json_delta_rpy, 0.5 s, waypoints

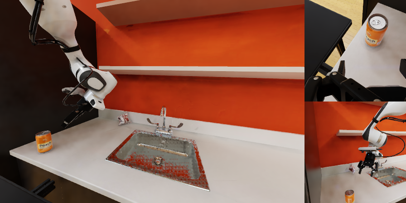R 364 219 276, -36 57 -74, 86 51 -2, 88. Camera 12 -326 498, 95 25 -17, 26 -97 5

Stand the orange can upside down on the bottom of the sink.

{"arm": {"position": {"x": -17.5, "y": 87.3, "z": -42.9}, "rotation": {"roll": 16.3, "pitch": 7.6, "yaw": -16.6}}}
